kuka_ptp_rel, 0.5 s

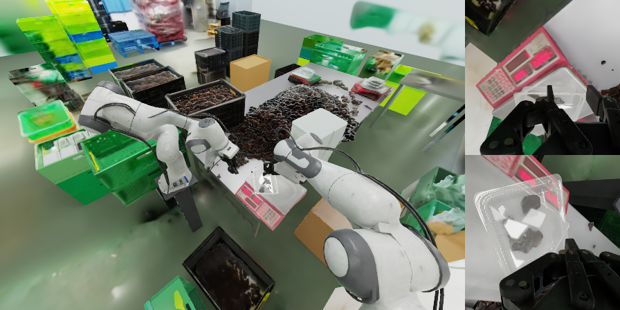R joints 33 26 21 -98 25 127 -3, 348 88 224, -32 38 -87, -55 67 50, 0. L joints -26 -45 -37 -167 -33 146 0, 234 197 242, 30 -22 -93, 59 81 0, 47. Camera -131 -254 994, 40 54 -74, 80 -60 0

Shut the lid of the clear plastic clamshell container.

R: PTP_REL {A1 -2.86, A2 -3.29, A3 0.00, A4 1.84, A5 -0.26, A6 -6.13, A7 -0.18}
R: GRIP(52.5)
L: GRIP(46.5)
